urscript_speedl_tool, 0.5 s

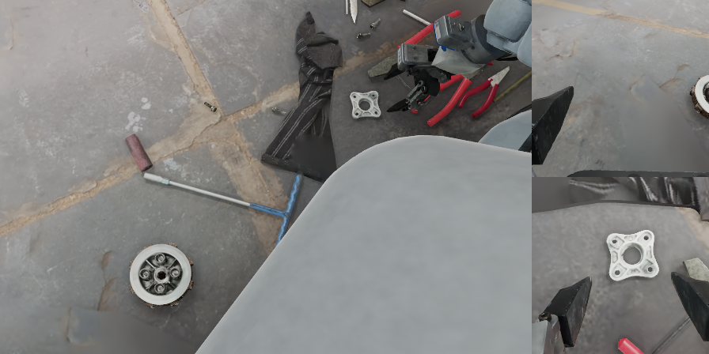R 235 1139 543, -52 85 -1, -3 0 100, 67. L -270 966 -13, -56 58 60, 73 -1 69, 101. Camera 1203, 0 95 31, 100 0 0

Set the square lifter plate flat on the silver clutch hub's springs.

speedl(in_tool([-0.007, 0.010, 0.025, 0.05, -0.05, -0.04]), a=5) # right
rq_move(89) # right
speedl(in_tool([0.000, 0.000, 0.000, 0.00, 0.00, 0.00]), a=5) # left
rq_move(0) # left
